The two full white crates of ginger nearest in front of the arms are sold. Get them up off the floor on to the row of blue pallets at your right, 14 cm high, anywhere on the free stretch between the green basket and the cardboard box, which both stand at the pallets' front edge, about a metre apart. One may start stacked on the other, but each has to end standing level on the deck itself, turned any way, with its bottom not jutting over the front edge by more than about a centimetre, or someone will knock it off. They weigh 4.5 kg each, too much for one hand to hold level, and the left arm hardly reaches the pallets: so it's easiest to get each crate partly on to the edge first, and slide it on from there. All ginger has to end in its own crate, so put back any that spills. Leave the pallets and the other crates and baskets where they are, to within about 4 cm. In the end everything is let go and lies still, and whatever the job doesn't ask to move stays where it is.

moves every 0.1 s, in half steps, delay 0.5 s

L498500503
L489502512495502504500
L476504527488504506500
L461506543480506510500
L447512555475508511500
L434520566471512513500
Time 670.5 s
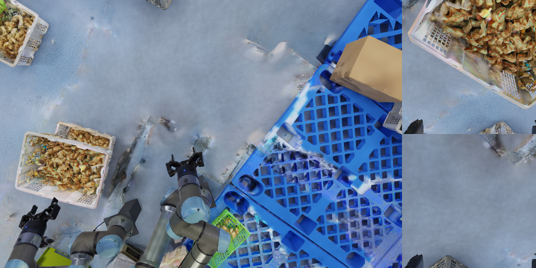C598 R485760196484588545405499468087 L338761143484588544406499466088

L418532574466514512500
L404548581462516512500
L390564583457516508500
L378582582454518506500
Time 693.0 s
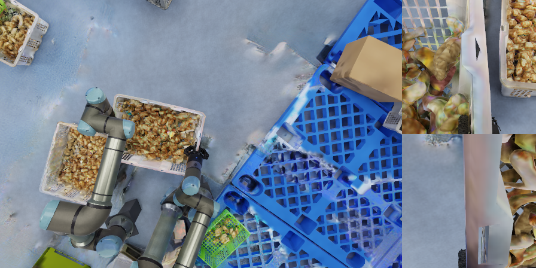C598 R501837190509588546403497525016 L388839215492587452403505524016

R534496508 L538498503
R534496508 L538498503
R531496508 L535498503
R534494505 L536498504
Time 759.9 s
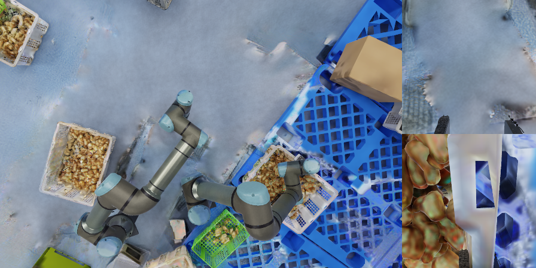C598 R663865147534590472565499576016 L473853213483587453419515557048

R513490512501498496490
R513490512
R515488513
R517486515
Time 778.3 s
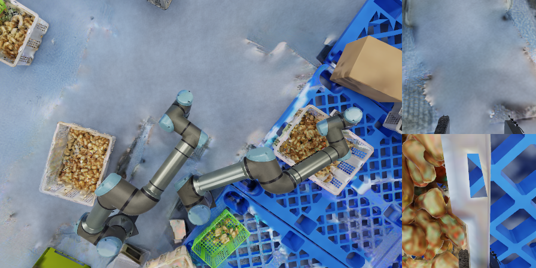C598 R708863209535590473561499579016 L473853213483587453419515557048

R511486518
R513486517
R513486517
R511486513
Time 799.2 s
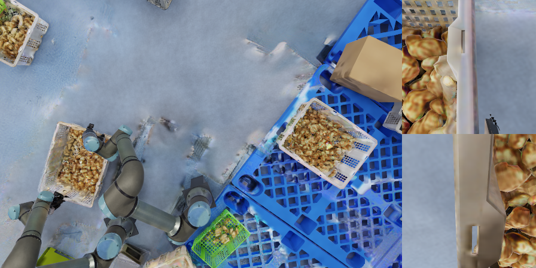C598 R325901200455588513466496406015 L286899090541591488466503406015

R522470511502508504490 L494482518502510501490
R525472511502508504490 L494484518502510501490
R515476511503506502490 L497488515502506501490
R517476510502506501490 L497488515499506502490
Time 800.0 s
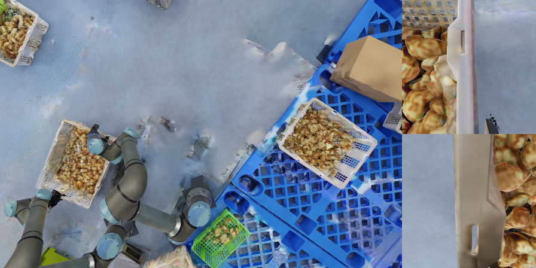C598 R335895201457589517457496410015 L286893095539591485457504410015

R523478509502508504490 L497488518499508502490
R526478509502510504490 L497488520502510501490
R526478509502508504490 L499488522502510501490
R516478509503506502490 L498490516502506501490
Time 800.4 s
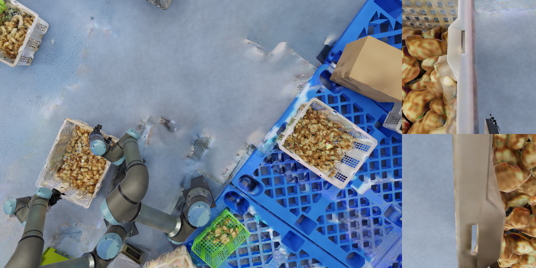C598 R339894201458589519453497412016 L286892097539591483453504412015

R517480510503506502490 L498490516499506502490
R520480507503508502490 L498490516499506502490
R527478507502508501490 L502488521500508500490
R526478509503508502490 L501488523502508501490
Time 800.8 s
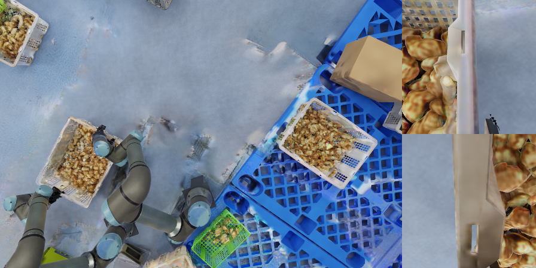C598 R345892201459589521448496414016 L286891100538591481448504414015

R523480509503508502490 L500488520502508501490
R524482508502508504490 L500490520502508501490
R524480508500508503490 L502488521502508501490
R528480508503508502490 L503490522502508501490
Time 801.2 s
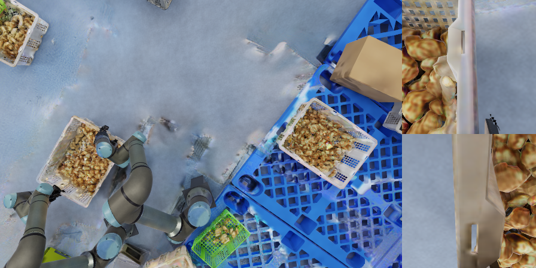C598 R350891201460589523445497417016 L287890103537591479445503417015

R528478508503508502490 L503488522502508501490
R528480508503508502490 L503490522500508500490
R518482509502506501490 L501490518500508500490
R518482509503506502490 L501490518502508501490
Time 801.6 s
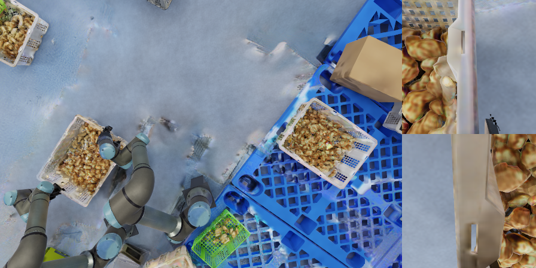C598 R355890202461589525441497419016 L287889106536591478441504419015

R522482507503506502490 L504492518502508501490
R530482507503508502490 L508490523502508501490
R528482508503508502490 L508490523499506502490
R528482508503508502490 L508488523499508502490
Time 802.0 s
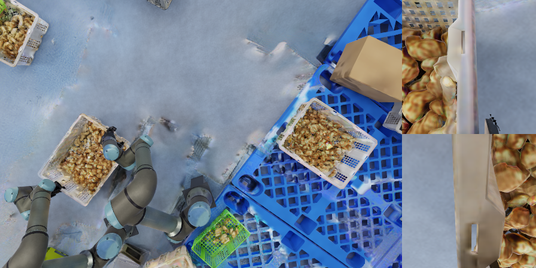C598 R361889202462589527437497422016 L289888110535591476437504422015

R526482509502508504490 L506490522500506500490
R524480508502508501490 L506490522502508501490
R524480508502506501490 L508490523502506501490
R528482508502506501490 L511490523502508501490
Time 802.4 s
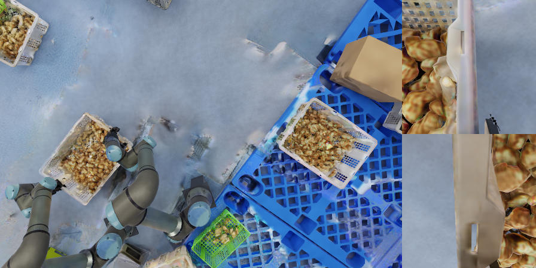C598 R366888202464589529434497425016 L290888113534591475434504425015

R530484507502506504490 L511490523502506501490
R527482507503508502490 L511490523502508501490
R526482509503508502490 L509490521500506500490
R526482509503506502490 L509490521500506500490
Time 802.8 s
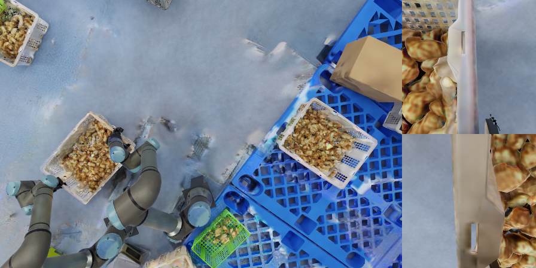C598 R371887202465589530430497428016 L292887116533591473431504428016

R527482507503506502490 L512490521500506500490
R528482508503506502490 L513490522502508501490
R528482508502506501490 L513490522502508501490
R528484508502506501490 L515490523502506501490
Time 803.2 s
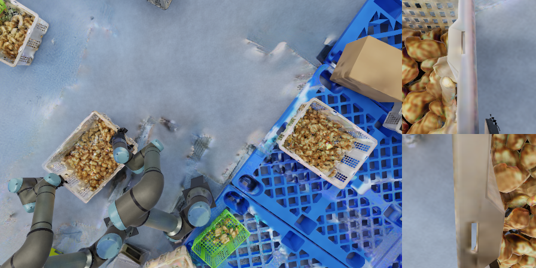C598 R377886202466589532428497431016 L294886120531591472428504431016

R526482509503506502490 L513490519502506501490
R527484507503506502490 L515490521
R526482509503506502490 L515490521500506500490
R527482510502506501490 L516490522500506500490
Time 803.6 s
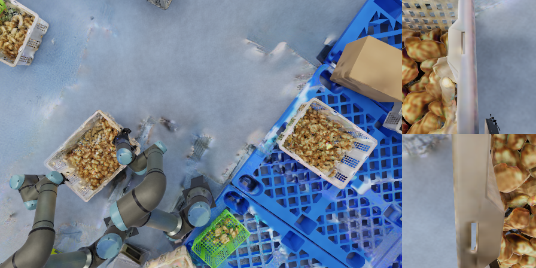C598 R383885202468589533425497434016 L297885123531591471425504434016

R528484508503506502490 L516488522500506500490
R530482510503506502490 L517488525502506501490
R526484509503506502490 L516490522
R525482511 L516490522502506501490
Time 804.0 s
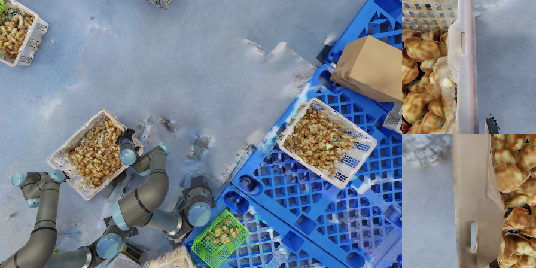C598 R389884202469589534423497437016 L299884127529591470423504437016

R526484509502504501490 L517490520
R530482510503504502490 L519490521502506501490
R528484508503506502490 L519490521500506500490
R530484510503506502490 L519488521500506500490
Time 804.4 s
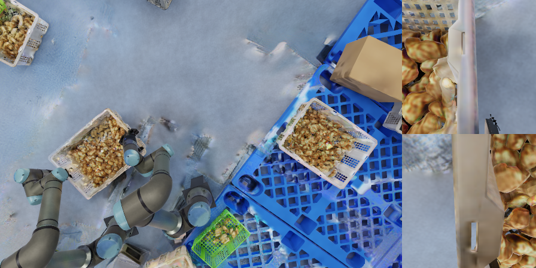C598 R395883203470589536420497440016 L303883130528591468421504439016

R525484511 L517488520
R526482512502504501490 L519488521502504501490
R527482510502504501490 L519490521502504501490
R530482510502506501490 L522488521503506500490
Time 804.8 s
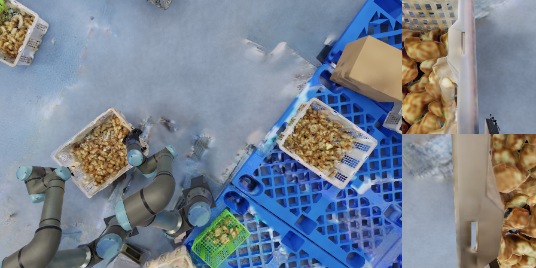C598 R400882203471589536419497442016 L306882134527591468419504442016

R528484508 L522490521
R529484511503504502490 L522488521500504500490
R527484510 L520490520500504500490
R527484510503504502490 L520488520
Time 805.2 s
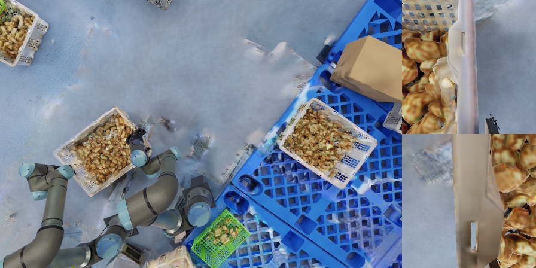C598 R406881204472589537417497444016 L310881137526591467417504444016

R526482512 L520488520502504501490
R529482511504504501490 L523488522502504501490
R529484511504504501490 L523488519502506501490
R529484511 L523488519
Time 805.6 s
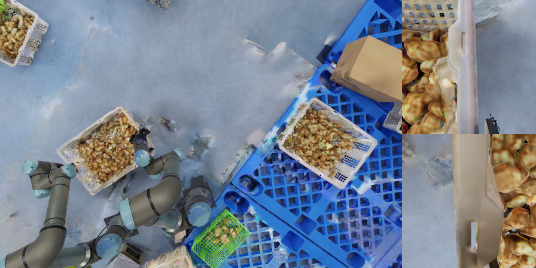C598 R412880204473589538415497447016 L314880140526590466416504446016

R526484512502504501490 L523488519500504500490
R526482512 L523488519
R527484510502504501490 L523488519500504500490
R530484510 L525488521
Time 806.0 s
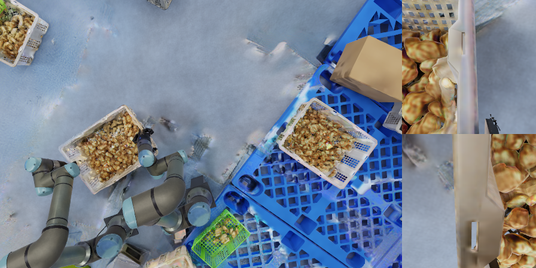C598 R417879205474589539414497449015 L318879143525591466414504448016

R530484510503504502490 L525488521503504500490
R529482511 L525488521503504500490
R526484512504504501490 L523488519
R526484512 L523488519502504501490
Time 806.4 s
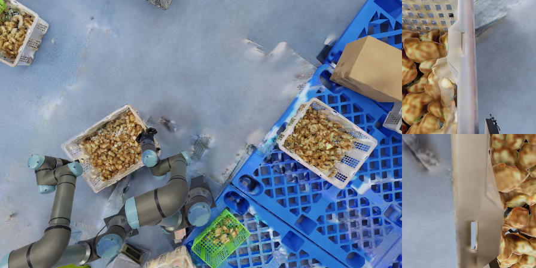C598 R422877206475589539413497451016 L322878146524590465413504450016

R527484510503504500490 L524488518
R531482512 L527488520500504500490
R529482511502504501490 L526488519
R530484510 L526486519501504498490
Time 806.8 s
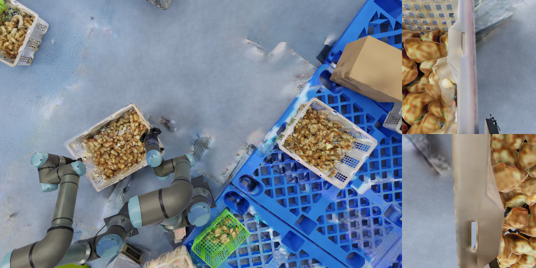C598 R428876207476588540412497453015 L326877149523591465412504452016

R527486510 L523488519
R527486510502502501490 L523486519503504500490
R527486510502504501490 L525488521
R530484510 L526486519502504501490
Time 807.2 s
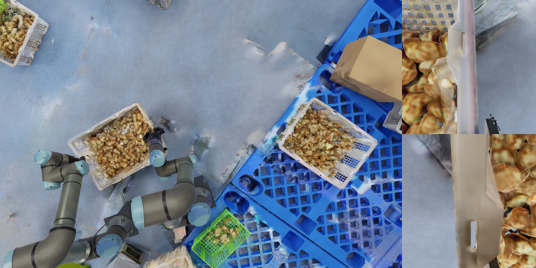C598 R434874208477588541411498454016 L331876152522591464411504454016

R530484510503504500490 L527486520
R530484510 L527486520
R527484510 L526486519500502500490
R527486510502502501490 L526486519501504498490
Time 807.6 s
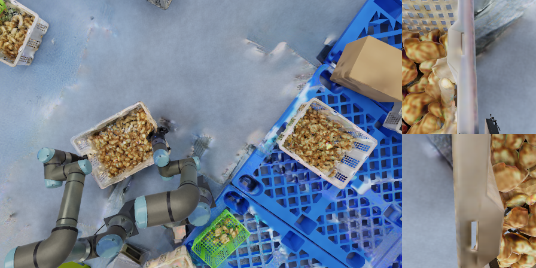C598 R439873209477588541410497456016 L335874155522590464410504456016

R527484510 L525486521
R530484510503504502490 L527486520503504500490
R530484510 L526486519
R526486509 L524486518
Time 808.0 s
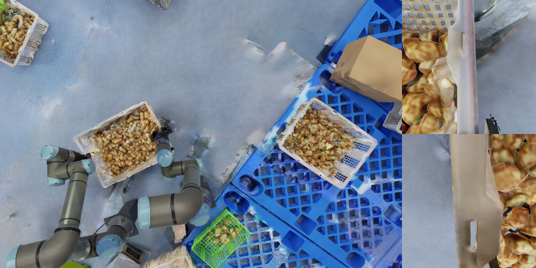C598 R445872209479589541409498458016 L340873157521590463410504457016

R523486509503502500490 L521488515500502500490
R518488509 L518488516
R517488507 L517490515
R515488506 L515490513503502500490
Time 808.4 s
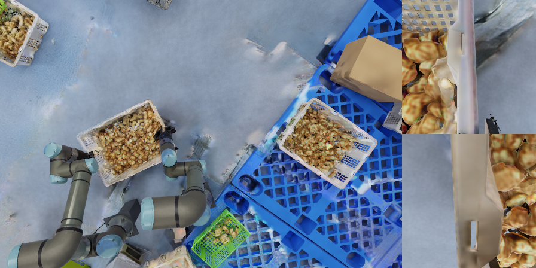C598 R450870210479588542409497460016 L344872160521590463409504459016

R515488506 L513490512
R514490505502502501490 L513490512
R512490507 L513490512502502501490
R511490505 L512490511
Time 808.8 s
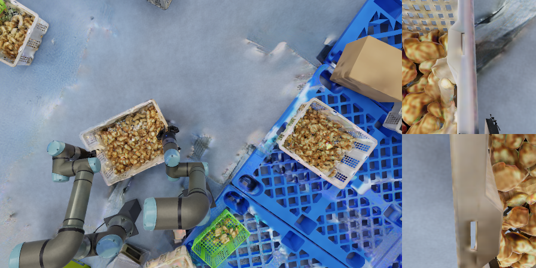C598 R455869211480588542408498461016 L348870162520590462408504460016

R510490507 L510490510
R508490506 L508492509
R508490506 L508492509
R506492505 L507492510
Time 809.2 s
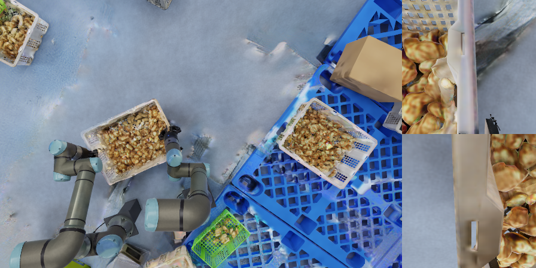C598 R457868211480588542408498461016 L350870163520590462408504461016

R505492506503502500490 L506492509501502498490
R505492506 L506492509
R505492506 L507492508
R505490506 L506494505
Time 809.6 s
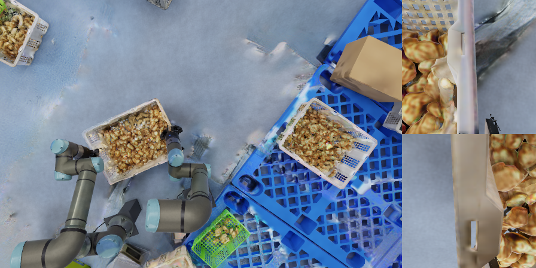C598 R459868211480588542408497462016 L352869164519591462408504462016

R504490505 L506494505
R504490505 L506494505
R504492505 L505494506
R505492506 L507494508
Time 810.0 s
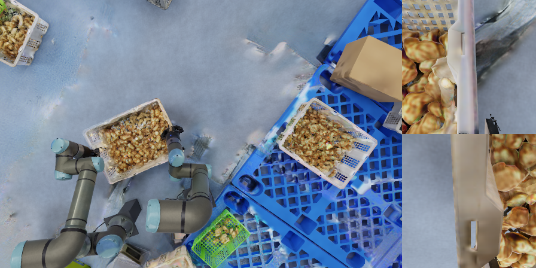C598 R461867212481588543407498463016 L353869165519591462407504462016

R505492506 L507494508
R504492505 L507494508
R504492505 L505494506
R504492505 L505494506502502501490
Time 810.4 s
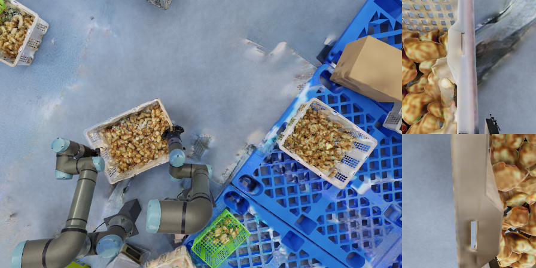C598 R462867212481588543407498463016 L354869166519590462407504463016

R502494504 L504494505
R499494504 L501494506
R499494504 L501494506
R498494506 L502494504
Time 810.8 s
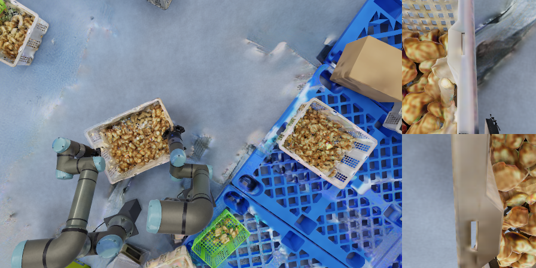C598 R462867212481588543407498463016 L355868166519590462407504463016

R498494506 L502494504
R499494504 L500494503
R498494503 L500496503
R498494503
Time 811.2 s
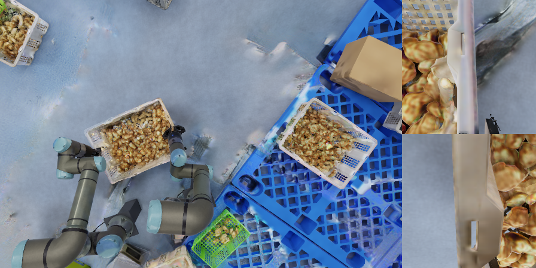C598 R463867212481588543407498463016 L355868166519591462407504463016

R498494503
R502494504502502501490 L505498504
R505494504 L506496505
R511492505 L511494508
R514490505 L515494511
R522488507500502500490 L522492514501502498490
R526488504 L525490516501504498490
R522490504 L521492513
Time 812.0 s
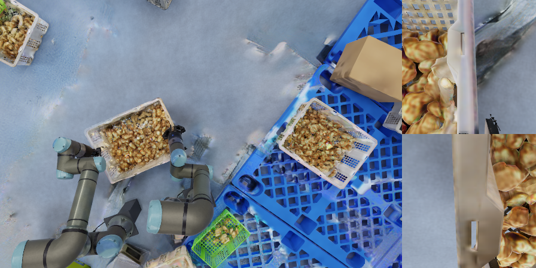C598 R463866212481588543407498463016 L355868167519591462407504463016

R521490505503502500490 L521492513
R524490505 L521492513500502500490
R528488506502504501490 L524490515
R528488506 L524490515500504500490
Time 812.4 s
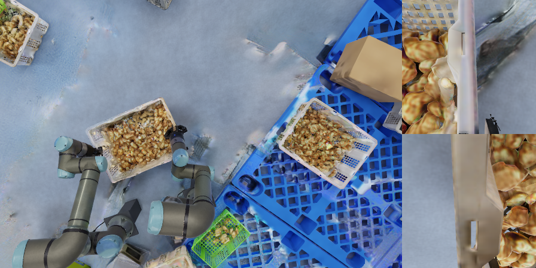C598 R466865213481588543407498464016 L358867168519591462407504464016

R528488503502504501490 L524490515
R532486504 L527490517500504500490
R522490504 L519494511
R524490505500502500490 L521494513500504500490
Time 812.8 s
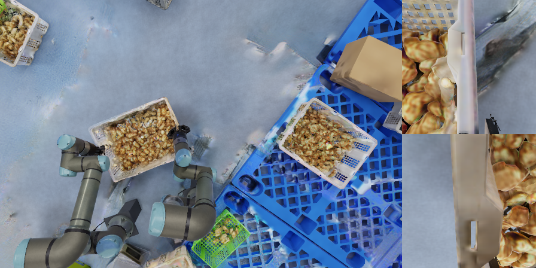C598 R471864213482588544406498466016 L362866170518591462406504466016

R525490503500504500490 L521494513
R534486505 L530492517500504500490
R529488504503504500490 L527494514500504500490
R529488504 L527494514
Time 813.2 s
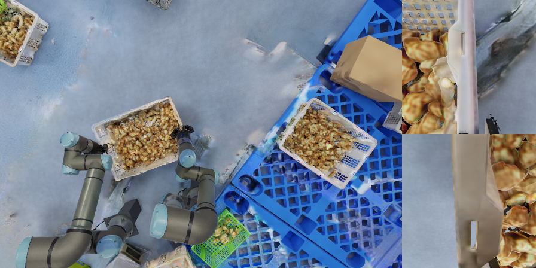C598 R476863213483588544405498468016 L366864173518591462406504467016

R529488501503504500490 L525494516500504500490
R532486504502504501490 L528492516500504500490
R532488501 L528492516500506500490
R528488503500504500490 L525494513
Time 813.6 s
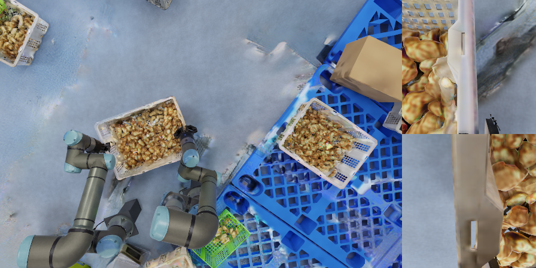C598 R481861213484588544405498470016 L370863175517591461405504469016

R528488503 L525494516
R529488501501504498490 L527494514500504500490
R533488502503504500490 L530492517
R532488501502506501490 L528492516500506500490
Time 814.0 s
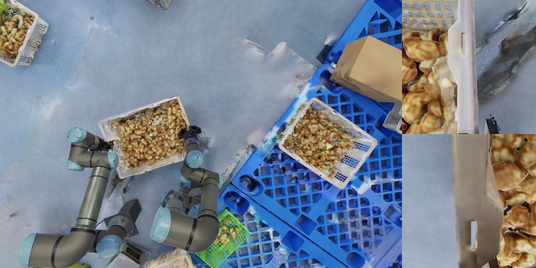C598 R486860213485588545404498472016 L374862178516591461404504472016

R530488500 L528494516498506499490
R527488500 L525494513
R526488502503504500490 L525496513498504499490
R527490500 L524494515500504500490
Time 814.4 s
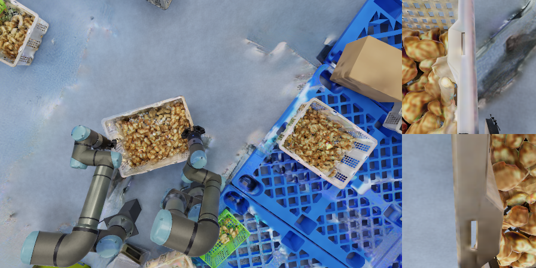C598 R492858213486588545403498474016 L379860181515591461404504474016

R531488498501506498490 L529494518500506500490
R532488496500504500490 L530492517
R532488496500506500490 L530494517500506500490
R530488500 L528494516
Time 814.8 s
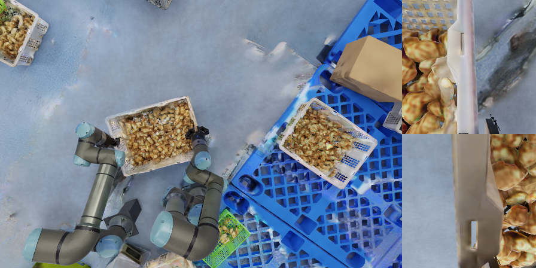C598 R497857213487588545403498477016 L384859183514591460403505477016

R528488498503506500490 L527494517500506500490
R530488497 L528494516500506500490
R534488495503506500490 L531494518500508500490
R531488495500506500490 L530494517500506500490
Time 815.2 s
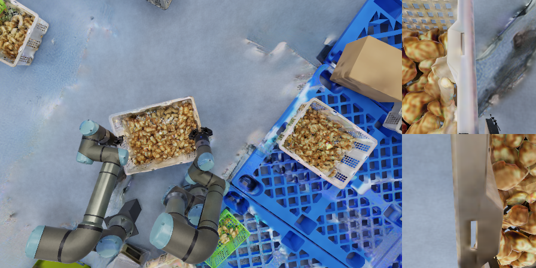C598 R502856212489588546402498480016 L388858186513591460402505480016

R531490495500506500490 L530494517500506500490
R528490496500506500490 L528494516500506500490
R531490495503506500490 L530494517500506500490
R528490493503506500490 L527494517500506500490
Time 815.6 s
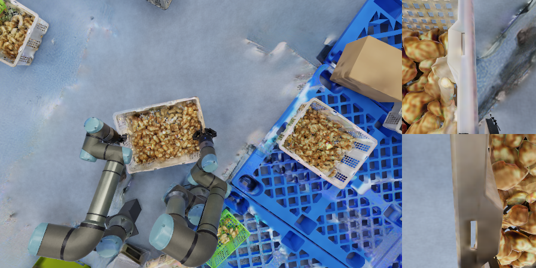C598 R508854211491588546401498484016 L393857189511591459402505483016

R530490492502506501490 L530494517500506500490
R530490492502506501490 L530494517500508500490
R530490492502506501490 L531494518500508500490
R528490493501506498490 L530496517498508499490
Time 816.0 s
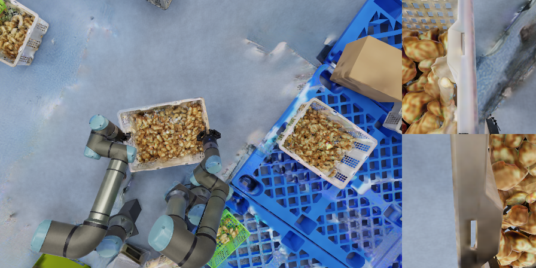C598 R514853209493588546401498487016 L398856192509591459401504487016

R527490490500506500490 L528496516498506499490
R528492488500506500490 L530496517500508500490
R531490488502506501490 L533494516501508498490
R528492488503506500490 L533496516500508500490
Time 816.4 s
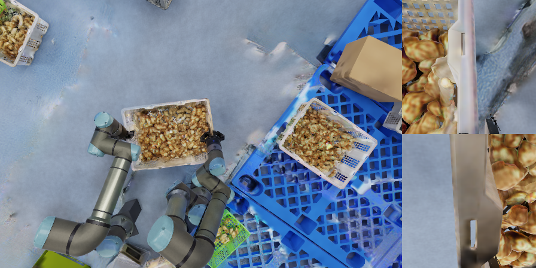C598 R519852208494588547400498492016 L403854195508591459401504491016

R528492488503506500490 L531496515500508500490
R527492490501506498490 L531496515500506500490
R525490489500506500490 L531496515501508498490
R525492486500508500490 L531496515500508500490
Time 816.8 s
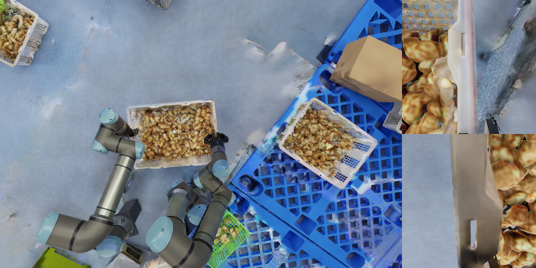C598 R525851205496588547400498496016 L407854197506591458400504495016

R528492486502508501490 L534496518500508500490
R527494487502508501490 L533496516500508500490
R527492487502506501490 L533496516500508497490
R525494486501506498490 L532496514498508499490
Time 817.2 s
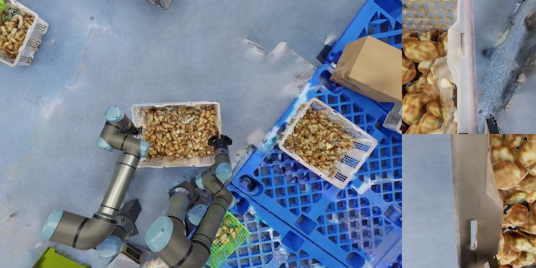C598 R530850203499588547400499500016 L412853200504591458400504500016

R526494485501508498490 L532496514500508500490
R525494483500508500490 L532498514500508500490
R526494482502508501490 L534498515501510498490
R525494483502508501490 L534498515500508500490
